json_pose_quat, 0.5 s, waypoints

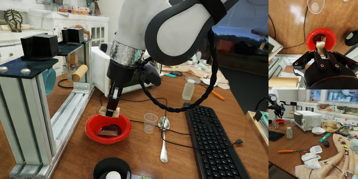R 651 208 94, 18 8 -98, -38 92 1, 27. Camera 461 560 374, 28 -85 -45, -93 -36 10
{"arm": {"position": [0.651, 0.208, 0.094], "rotation": [0.095, -0.192, 0.976, 0.025], "gripper": 0.027}}

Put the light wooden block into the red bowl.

{"arm": {"position": [0.652, 0.209, 0.077], "rotation": [0.088, -0.202, 0.975, 0.014], "gripper": 0.001}}
